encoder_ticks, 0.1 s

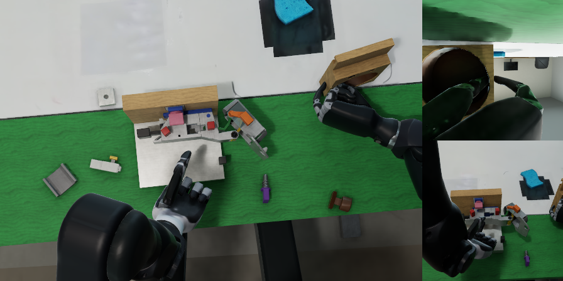R joints -43 -43 51 39 -111 5 -58, 562 -222 52, 93 24 -29, -25 97 1, 6, tips 7 101 170, 9 128 182, -6 94 121, -25 98 124, -43 98 120. L joints -124 12 -146 -38 99 -16 -34, 420 59 154, 96 -30 0, 1 3 -100, 21, tips 5 116 163, 5 163 167, 14 113 108, 34 116 106, 51 119 104. Camera 306 23 1218, 13 -1 -99, -5 -100 0
1555,1559,2623,2490,781,2108,1383,6,7,101,170,9,128,182,-6,94,121,-25,98,124,-43,98,120,633,2185,383,1613,3169,1862,1664,21,5,116,163,5,163,167,14,113,108,34,116,106,51,119,104

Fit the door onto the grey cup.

1554,1559,2621,2493,782,2111,1381,0,7,101,170,9,128,182,-6,94,121,-25,98,124,-43,98,120,633,2185,383,1613,3169,1862,1664,20,5,115,163,5,164,168,14,113,108,34,116,106,51,119,104
